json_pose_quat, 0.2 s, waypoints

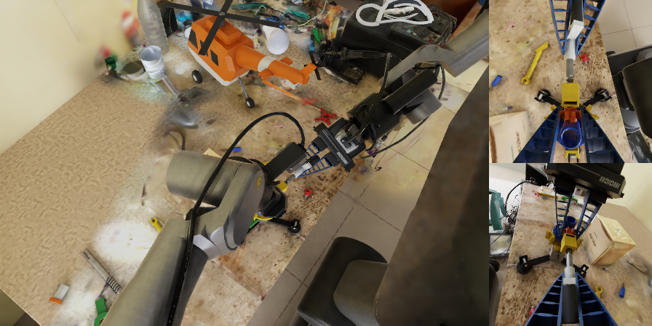R 230 -120 119, 39 80 -46, 91 -23 35, 14. L 253 -30 121, -11 -48 -87, -97 25 -1, 26. Camera 156 215 733, 27 -40 -88, -82 -57 0
{"right": {"position": [0.230, -0.120, 0.119], "rotation": [0.180, -0.617, -0.593, -0.485], "gripper": 0.014}, "left": {"position": [0.253, -0.030, 0.121], "rotation": [0.194, 0.593, -0.765, 0.160], "gripper": 0.026}}

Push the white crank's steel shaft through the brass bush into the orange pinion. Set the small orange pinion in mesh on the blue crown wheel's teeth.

{"right": {"position": [0.231, -0.114, 0.119], "rotation": [0.181, -0.615, -0.594, -0.486], "gripper": 0.000}, "left": {"gripper": 0.000}}
